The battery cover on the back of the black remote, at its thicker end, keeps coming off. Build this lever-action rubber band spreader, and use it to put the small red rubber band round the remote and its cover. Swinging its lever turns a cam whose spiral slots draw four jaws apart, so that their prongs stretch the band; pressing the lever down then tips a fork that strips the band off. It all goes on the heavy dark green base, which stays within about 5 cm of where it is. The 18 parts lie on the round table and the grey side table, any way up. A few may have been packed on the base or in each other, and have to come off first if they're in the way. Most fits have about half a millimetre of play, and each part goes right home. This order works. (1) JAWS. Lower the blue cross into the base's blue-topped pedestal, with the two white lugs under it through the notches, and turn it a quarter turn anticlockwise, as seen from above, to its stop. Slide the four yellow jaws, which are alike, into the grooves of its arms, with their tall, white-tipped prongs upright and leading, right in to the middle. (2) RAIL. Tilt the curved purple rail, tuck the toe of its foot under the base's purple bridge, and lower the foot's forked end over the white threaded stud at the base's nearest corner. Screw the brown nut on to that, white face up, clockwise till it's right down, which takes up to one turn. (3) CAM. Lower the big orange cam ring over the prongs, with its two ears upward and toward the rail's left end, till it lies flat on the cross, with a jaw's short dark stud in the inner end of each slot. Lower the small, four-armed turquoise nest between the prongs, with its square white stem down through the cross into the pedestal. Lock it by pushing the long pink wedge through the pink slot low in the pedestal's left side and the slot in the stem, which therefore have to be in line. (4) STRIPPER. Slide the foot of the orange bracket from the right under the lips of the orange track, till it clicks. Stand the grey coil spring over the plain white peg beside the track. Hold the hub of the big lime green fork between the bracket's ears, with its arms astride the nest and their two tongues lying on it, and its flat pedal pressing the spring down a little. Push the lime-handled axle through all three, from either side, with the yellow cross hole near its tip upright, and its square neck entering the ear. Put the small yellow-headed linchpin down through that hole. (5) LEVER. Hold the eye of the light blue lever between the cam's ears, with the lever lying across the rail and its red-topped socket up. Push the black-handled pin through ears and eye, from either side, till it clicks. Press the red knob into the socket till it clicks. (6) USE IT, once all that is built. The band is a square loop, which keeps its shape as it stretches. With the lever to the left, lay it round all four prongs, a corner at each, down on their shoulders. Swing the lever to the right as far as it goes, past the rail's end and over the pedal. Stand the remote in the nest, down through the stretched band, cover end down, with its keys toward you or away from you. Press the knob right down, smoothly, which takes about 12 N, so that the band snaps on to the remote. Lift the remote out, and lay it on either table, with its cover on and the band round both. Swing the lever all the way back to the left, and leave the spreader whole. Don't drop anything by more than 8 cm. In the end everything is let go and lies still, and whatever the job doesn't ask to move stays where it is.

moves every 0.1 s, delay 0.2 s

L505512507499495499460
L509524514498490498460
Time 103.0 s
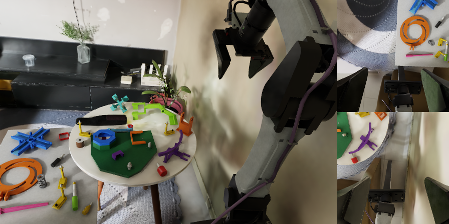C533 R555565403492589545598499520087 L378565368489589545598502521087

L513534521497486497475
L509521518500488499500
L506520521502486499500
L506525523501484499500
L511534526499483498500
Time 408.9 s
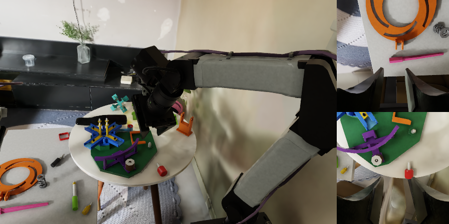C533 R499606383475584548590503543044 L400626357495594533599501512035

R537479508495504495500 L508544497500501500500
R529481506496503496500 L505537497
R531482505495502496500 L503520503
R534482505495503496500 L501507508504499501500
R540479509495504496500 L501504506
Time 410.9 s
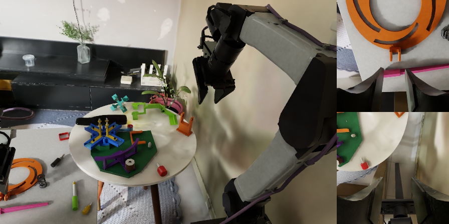C533 R539584398491588546598500519044 L403641355495594534599501511035

R507500499495499499500
R503501498495499499500
R501502497495499499500
R501502497495499499500
R501502497495499499500
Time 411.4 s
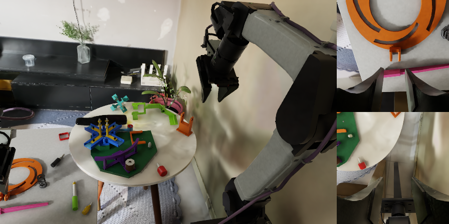C533 R541583399492589545598499519044 L403641355495594534599501511035

R501502498496499499500
R501502498496499500500
R501502498
hold
hold
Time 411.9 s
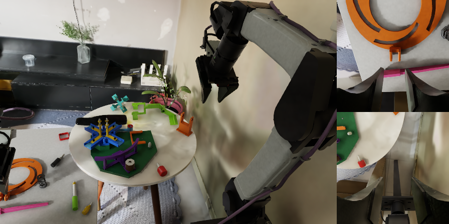C533 R541583399492590542598500519044 L403641355495594534599501511035

hold
hold
hold
L499506502
L499512504
L499511505
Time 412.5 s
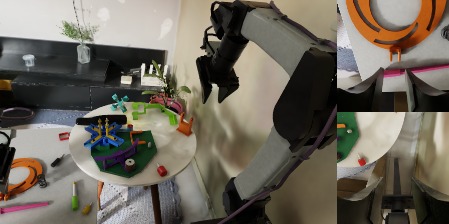C533 R542584398491591541598500520044 L403641355495594534599501511035

L499510507
L498508511
L499509510
L499506508
L498505508
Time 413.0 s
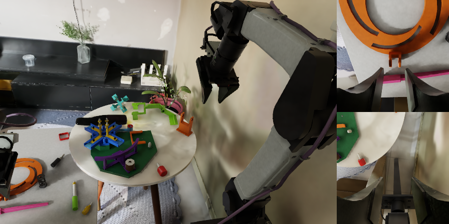C533 R542584398491591541598500520044 L403646356495595532599501511035

L498505508
L498507507
L498508506
L498506506
L498503505
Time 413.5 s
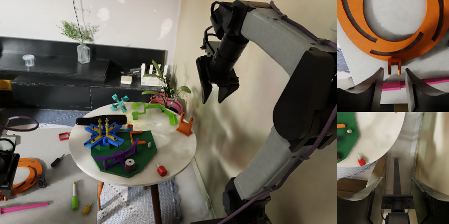C533 R542584398491591541598500520044 L403649357495595532599501511035

L498501505
L498500504
L499500503
L499500502
hold
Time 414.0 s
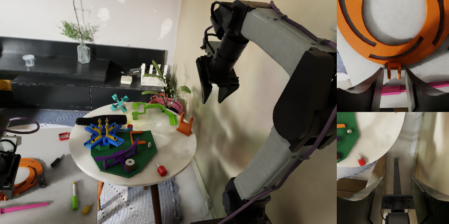C533 R542584398491591541598500520044 L403650358495594533599501511035

hold
hold
L500500500500500499465
L500500500500500499465
L499500500500500500481
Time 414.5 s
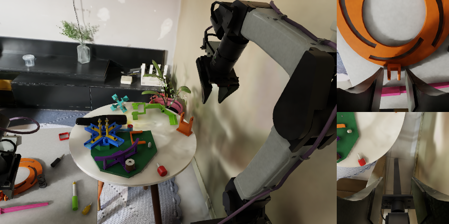C533 R542584398491591541598500520044 L403651358495594534599501511027

L499500500500500500481
L499500500500500500481
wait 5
L500483501501500500490
L500466502503499501490
L500455508512497502490
L500449519520495503490
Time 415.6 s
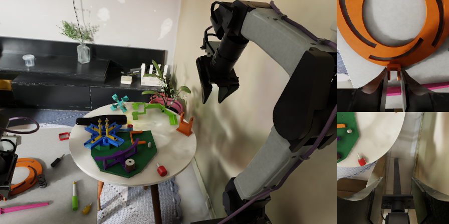C533 R542584398491591541598500520044 L403650358495594533599501511020

L508448523523494503490
L515450523521493502490
L528447523516494499490
L534440527513494497490
L539432532512493496490
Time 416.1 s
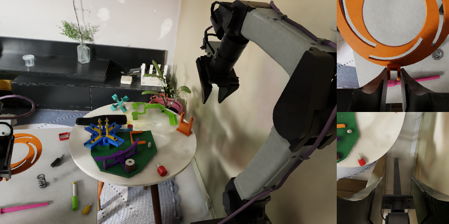C533 R542584398491591541598500520044 L406634363493584553599500512020

L541430531512493495490
L540435527509492495490
L539441523507492496490
L537452520503492497490
L535461517501493498490
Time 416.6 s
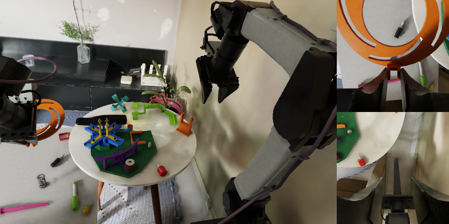C533 R542584398491591541598500520044 L422613374498577564599494512020

L533469514499494498490
L522477508500494499490
L526485507496495499490
L531491507493496500490
L541494510490498500490
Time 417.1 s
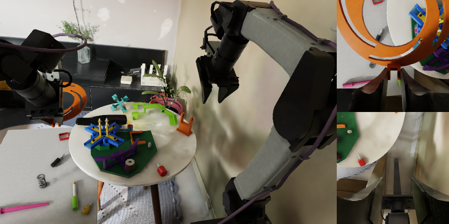C533 R542584398491591541598500520044 L437601382498577563599491514020

L531494505493498500490
L529499502490498501490
L531503500487499501490
L537506502486500501490
L538513498485501500490
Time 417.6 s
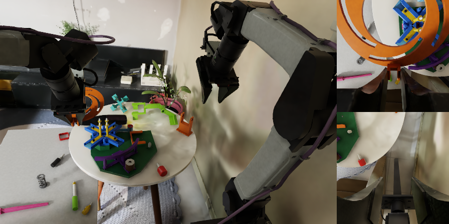C533 R542584398491591541598500520044 L448602385497584554599495515020

L532514493486501500490
L527512493487500500490
L522508492490500500490
L516507492494499500490
L510506491496499499490
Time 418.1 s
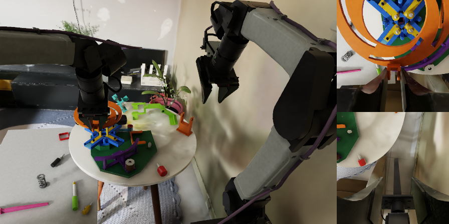C533 R542584398491591541598500520044 L461609389495592539599500513020

L507506492
L506508493
L505511493
L505511494
L507511496
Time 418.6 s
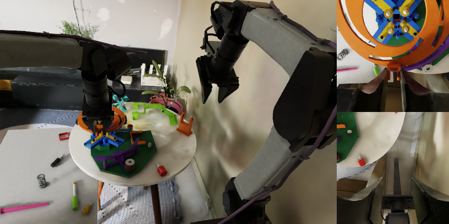C533 R542584398491591541598500520044 L463612388496594534599500513020

L507511497
L508508498
L508505498
L507503498
L507502497
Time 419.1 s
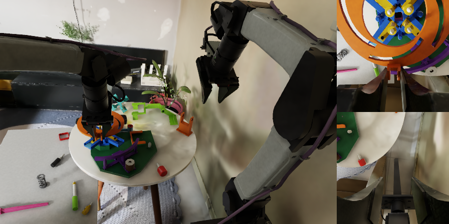C533 R542584398491591541598500520044 L463616387495594533599501513020

L507502497
L506502496
L506502497
L505501497
L502501499
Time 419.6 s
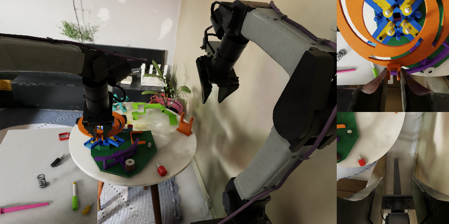C533 R542584398491591541598500520044 L464616387495594533599500513020

hold
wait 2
L500504500
L500508500
L500511500
L500508500
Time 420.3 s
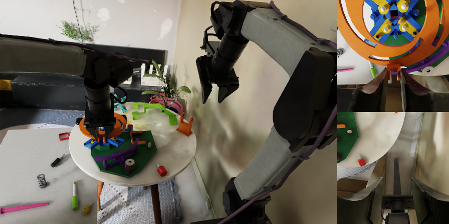C533 R542584398491591541598500520044 L465617387495594533599500514020

L501507501
L501507501502500500490
L501509501
L501508500
L501504502
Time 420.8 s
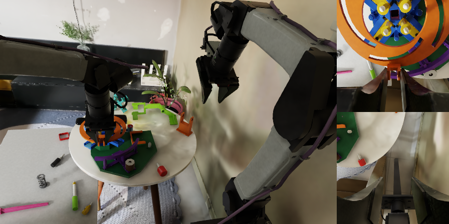C533 R542584398491591541598500520044 L465621386495594533599500514020

L501501502
L500500502
hold
hold
hold
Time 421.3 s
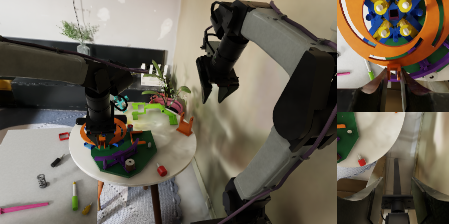C533 R542584398491591541598500520044 L465623386496594533599500514020

hold
L498500501
L497500502500500500490
L497500502
L497500502
L497500502
L497499502
L497499502
L497499502
L498499501
hold
L499499501
L498499501
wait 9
